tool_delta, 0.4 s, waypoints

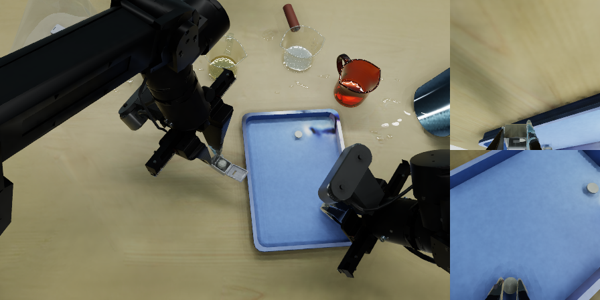R 175 695 217, -58 72 38, 56 1 83, 10. L 9 662 278, 33 91 -25, 58 2 82, 17. Camera 711, 4 92 40, 100 -4 0

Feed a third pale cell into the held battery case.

R516500475499499501495 L500500500500500500486
